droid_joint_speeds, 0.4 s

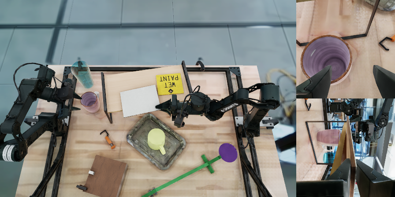R joints -11 101 28 66 -9 -91, 70 -27 166, 6 99 -9, 0 9 100, 5. L joints 85 45 32 -71 41 82, 99 344 140, 5 -67 -74, -100 -4 -3, 49. Camera -312 4 1072, 43 1 -91, 1 -100 -1

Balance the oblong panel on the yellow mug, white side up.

[0.00, -0.08, 0.02, -0.10, 0.00, 0.00, 1.00, 0.00, 0.00, 0.00, 0.00, 0.00, 0.00, 0.38]
